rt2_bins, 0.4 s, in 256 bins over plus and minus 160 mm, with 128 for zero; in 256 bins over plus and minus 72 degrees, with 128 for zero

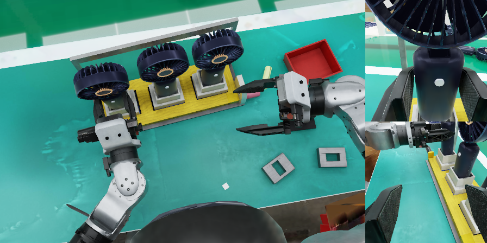R 244 -112 158, 13 95 -27, 99 -14 -2, 63. L 325 109 131, 100 7 -1, 7 -100 2, 40. Camera 98 16 731, 24 -4 -97, -17 -99 0

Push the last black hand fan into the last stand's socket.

0 128 128 128 128 128 128 55 132 126 127 129 132 128 255
